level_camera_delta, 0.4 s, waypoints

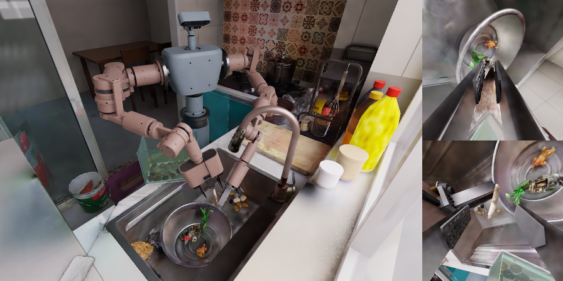R 6 674 626, 29 95 11, -88 31 -37, 68. L 42 739 613, -51 65 -57, -1 -66 -75, 14. Camera 706, 0 56 83, 100 0 0

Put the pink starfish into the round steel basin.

R502514502500499500485 L500501501500500500497
